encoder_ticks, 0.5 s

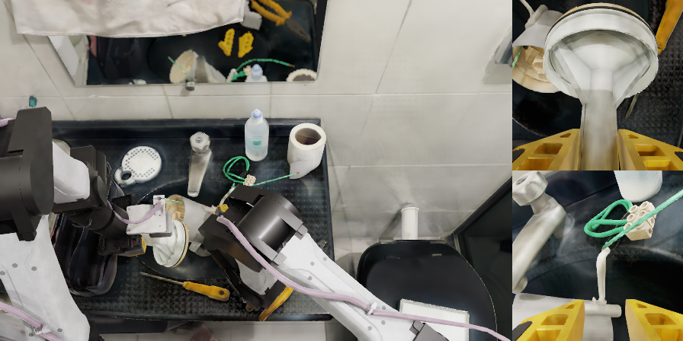R joints 50 171 64 74 37 45, 356 45 35, 89 13 -44, -4 -93 -36, 27. L joints 8 122 43 -11 19 93, 269 217 120, 4 -31 -95, -100 -9 -1, 23. Camera -47 -2 1027, 45 0 -89, -1 -100 0
2622,3992,2774,2885,2470,2561,27,2138,3439,2536,1920,2261,3105,23

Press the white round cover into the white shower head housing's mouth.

2565,4092,2972,2810,2399,2502,26,2138,3439,2536,1920,2261,3105,0
